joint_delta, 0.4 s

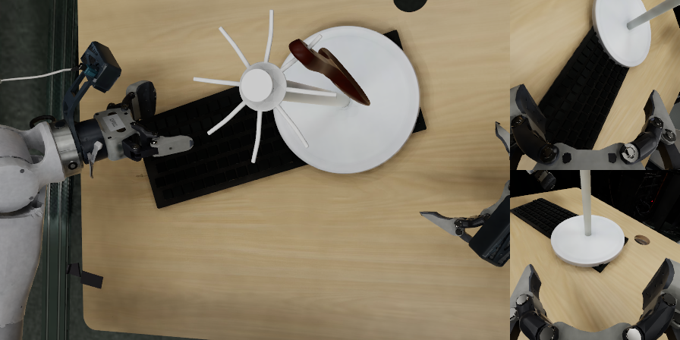R joints -100 -59 95 -91 -77 -54 -9, 437 -207 113, 61 78 -9, 79 -61 8, 126. L joints 66 -65 -73 -72 22 -30 -66, 510 163 101, 30 -74 -61, -56 -65 51, 126. Camera 442 -215 877, -1 32 -95, -1 -95 -32

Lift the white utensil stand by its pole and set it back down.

R583511377583458546424500 L384430532702482417480500
